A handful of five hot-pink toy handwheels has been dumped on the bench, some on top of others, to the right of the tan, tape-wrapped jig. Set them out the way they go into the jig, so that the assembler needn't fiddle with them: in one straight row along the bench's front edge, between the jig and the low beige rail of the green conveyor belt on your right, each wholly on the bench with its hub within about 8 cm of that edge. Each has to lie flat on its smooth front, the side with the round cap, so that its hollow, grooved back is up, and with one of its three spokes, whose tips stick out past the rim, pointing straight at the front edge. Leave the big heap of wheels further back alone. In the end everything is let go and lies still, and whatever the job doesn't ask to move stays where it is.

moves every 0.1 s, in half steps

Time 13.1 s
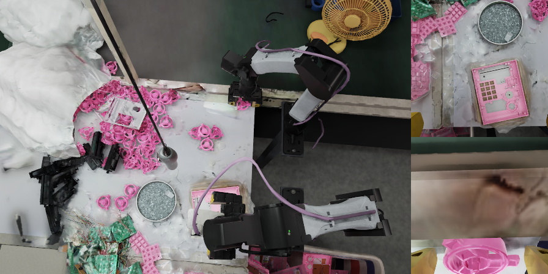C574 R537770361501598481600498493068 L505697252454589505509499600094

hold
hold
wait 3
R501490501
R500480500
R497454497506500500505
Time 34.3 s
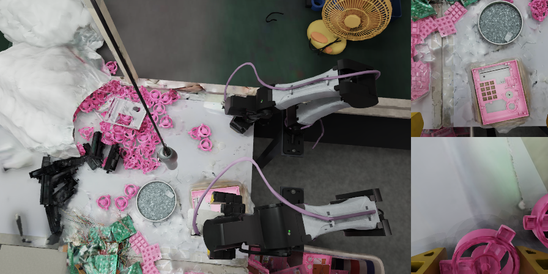C574 R531768345478596516556499583051 L505697252454589505509499600094

R507500496494502497490
R506500497
R506500497
R504500499
hold
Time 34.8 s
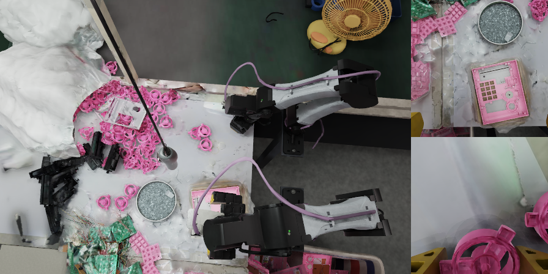C574 R532768344479597514556500583051 L505697252454589505509499600094

hold
hold
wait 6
R501502501501502499490 L500502503499502499500
R503506500500504497490 L500504506497504500500
R507512501500504492490 L499510513491510497500
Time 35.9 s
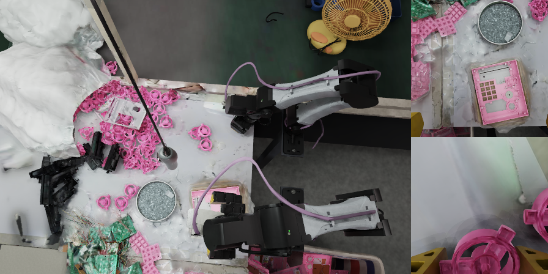C574 R532768344480597514557500582051 L505697252454589505510500600094

R511518500500506489490 L499514518487514496500
R511518500500504489490 L498522526483522495500
R508514500500504492490 L496526527480524495500
R501502501501502499490 L495530528479526493478
R496496501500502503490 L493530530477528495478
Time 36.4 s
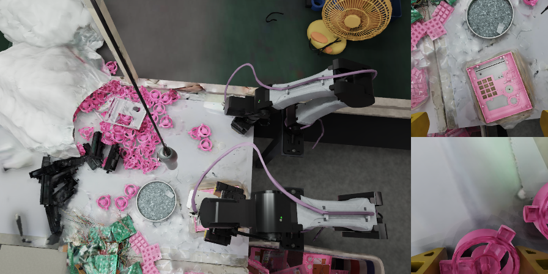C574 R534770344484598513558498582051 L505701259458591504526508596079

R496496501500502503518 L491532533476528496487
R496496501500502503518 L489534534476528496500
R497498500501502501514 L489534537477528498500
L487534537477528498500
R497490500 L487536540477528498500
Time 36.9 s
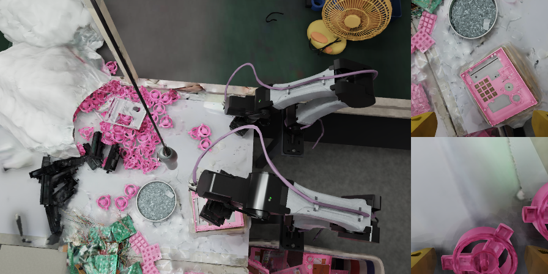C574 R534770344483598514558499581068 L504706268461592501545518587072

R497482500 L487538543479530499500
R497462500499504499500 L485540547477530500500
R494446500496508499500 L485542550479530502500
R493444502487518493510 L484542554480530503500
R500454503480528486510 L483544555480530503500
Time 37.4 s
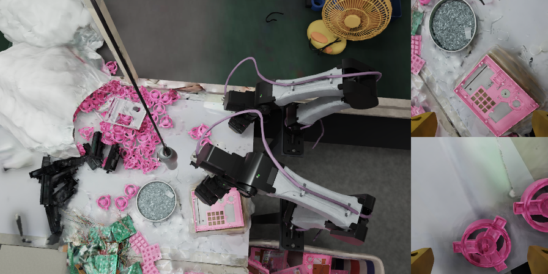C574 R532762345484598512562501578075 L503714280462592499564527572072

R509468503474536481505 L483546561480530503500
R513476498470538476500 L480546567482530505500
R514478497468540478500 L480550570482528505500
R511476497468542478500 L480550570483526506500
R508482494477530483500 L484536546489518506500
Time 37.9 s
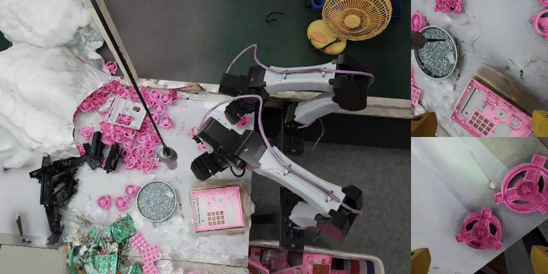C574 R533758348495600498580505559077 L502723295461592499577533554072

R508484494476530485500 L485536547489516506500
R507482496474534483500 L485538553489516506500
R504484499480528486500 L485534544490514504500
R503482500479530488500 L488542553492516503500
R506482500474534486500 L487542554492516503500
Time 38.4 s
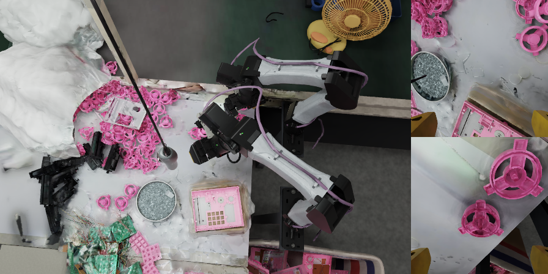C574 R534755349500599486591505542077 L500729305459591500582537544072

R506484500479528488500 L487536543493512504500
R503482500477530486500 L490544551492512503500
R504480499474534486500 L487542557493512504500
R504484499479528488500 L488536544493510504500
R504484499477532486500 L488540553496512504500
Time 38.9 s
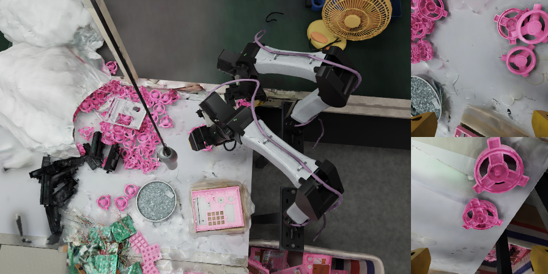C574 R534753351501597475597504522077 L500738316460592500586538534072

R506480497474534486500 L483536558497510506500
R504482499476530488500 L484528548497508506500
R503480500476532488500 L485538555497510506500
R504480496473532488500 L484538557499510507500
R503482497476528488500 L482530547499506507500
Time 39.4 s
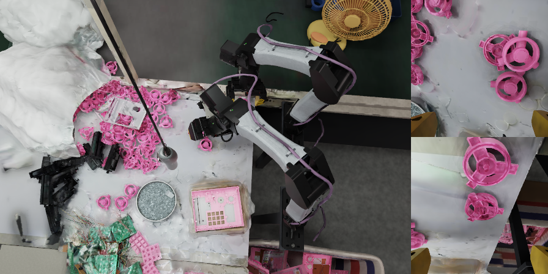C574 R535750354499593463600501501077 L499746325459591502588539528072

R504482496476528488500 L485536544497506506500
R503482494476526488500 L485534536499504504500
R503482494474526489500 L486534534499504504500
R503484494479522490500 L488528527
R503484491480520492500 L490524521
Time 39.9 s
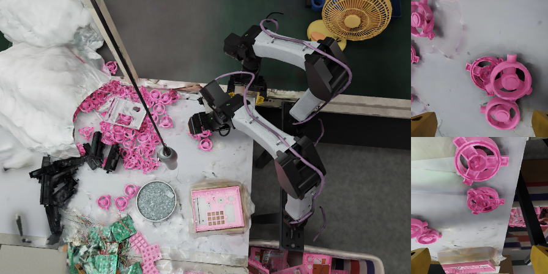C574 R535749355496589455599497486077 L498753331460591502589539524072

R503484491480520492500 L490520516499502504500
R501484493480518492500 L490520513
R501486493481518490500 L493524510496502501500
R501486493481516490500 L496526507494500500500
R500486492483512492500 L497522506494500500500
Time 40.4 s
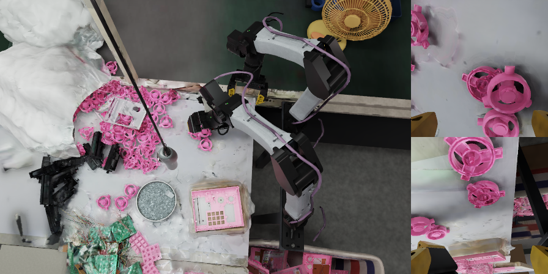C574 R536747356493586450597494476077 L498756333459591503589539523072

R501486493483512492500 L497520503
R501486493483514492500 L497520503494500500500
R503488491484512493500 L496516501
R501490490487508493500 L497516500
R501490490489504495500 L497510500
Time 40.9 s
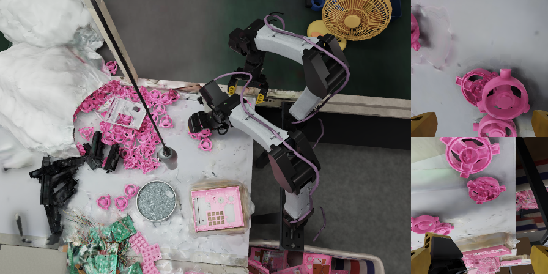C574 R536747356490584447595492471077 L498759333460592502590538523072

R501492490490502493500 L496504501
R501492490490502493500 L496504501
R501492490490502493500 L496504501
R501492490491502494500 L496504501
R501492490491502494500 L496504501
R501492490491502494500 L497506500
R501492490491502494500 L499504499
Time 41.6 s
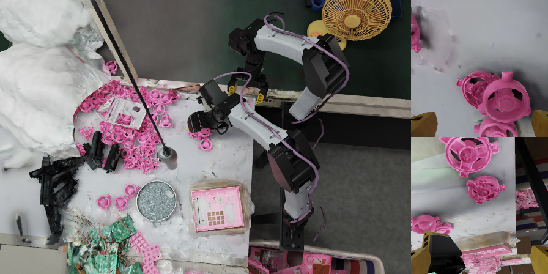C574 R536746356490584447595492470077 L497759334460592501589539522072

R501492490491502494500
R501494493491500494500
R501496493493500496500
R501498496
R501498496
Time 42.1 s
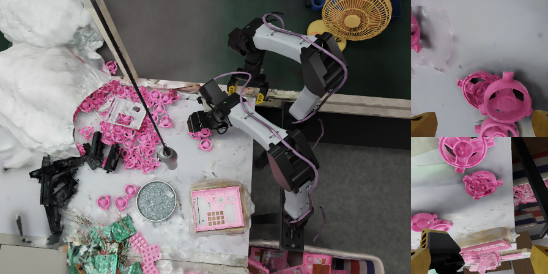C574 R536746355492582444595489469077 L497759334459591500589539522072

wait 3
L509512503501502493500
L514522508504504487500
L520540508501504484500
L521550507500504480500
L518548504497502483500
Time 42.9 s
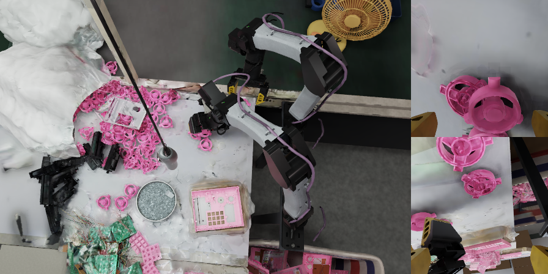C574 R536746355492582443594488469077 L499765334465594499592534521072

L516540501498502487500
L511526500498502490500
L508520500498500493500
L508518500500500494500
L508516500500500494500
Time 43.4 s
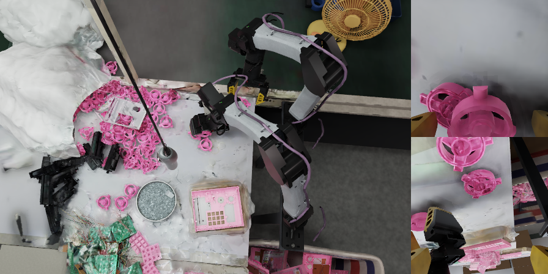C574 R536746355492582443594488469077 L500769334468595497593532520072

L510516498500500494464
L510516498500500494464
L508514500500500494480
L508510500501500496492
L506498503503500497492
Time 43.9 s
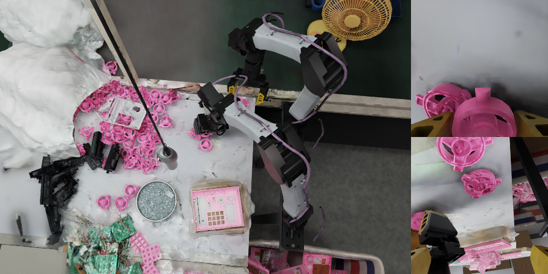C574 R536746355492582443594488469077 L500769334469595497593531520045

L504488504507500498492
L504480504507500498490
L506472506507500498490
L514454503511500494490
L521436501518498490490
L535426498529496481490
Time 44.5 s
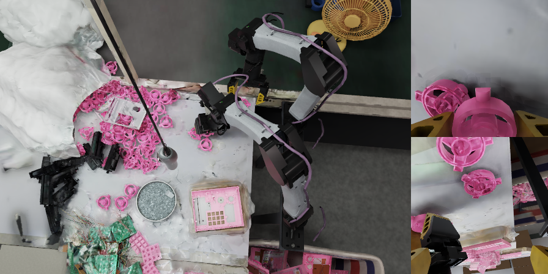C574 R536746355492582443594488469077 L502766334472596499594528520045

L547422495539494474490
L556432485546490467490
L562448476545488460490
L566458475544488457490
L566460480547490457490
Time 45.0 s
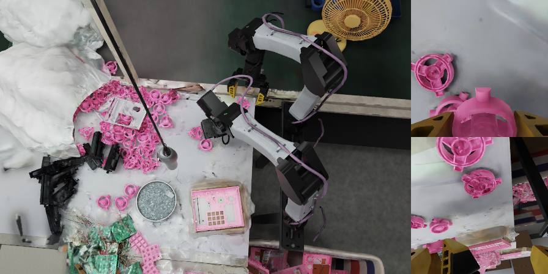C574 R536746355492582443594488469077 L510756330488597520595506529044

L566458480549488455490
L562454482549488455490
L559454485550486454490
L559456485550486454490
L558458483549484452490
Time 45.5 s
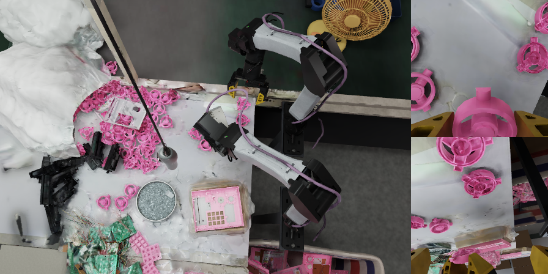C574 R536746355492582443594488469077 L518751324508590543590474536044

L555456483547484454490
R498498493499502504500 L549454486547484454490
R497498486494504509500 L548454485546484452490
R492494468485510516500 L545454485546482452490
R491490449478516523500 L542454485544482451490
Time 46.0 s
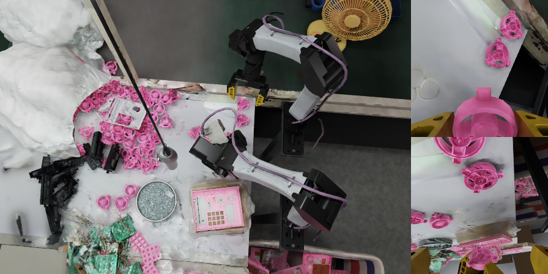C574 R535745352489579439594489468077 L523747320522574563575445538044

R488486435474518533500 L538454487546480452490
R480482431471520539500 L532452487547480451490
R475480431468520542500 L529452487547480451490
R472478431467518543500 L525450488547478454490
R469476431465514544500 L522452491547478454490
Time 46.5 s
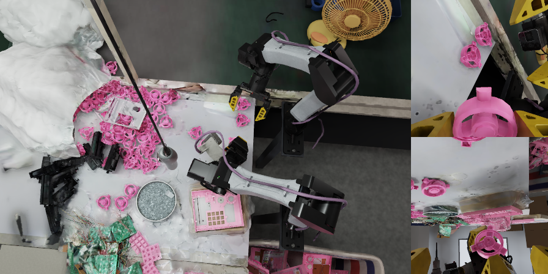C574 R534743339468561427591498458077 L526743316528553580552421534044

R469474428467510546500 L518456490547478451490
R468474427464504546500 L508454491549478452490
R468474427463500547500 L504456493547478451490
R469472431463494545500 L508462491542482454490
R471474438465492542500 L510464493535484461490
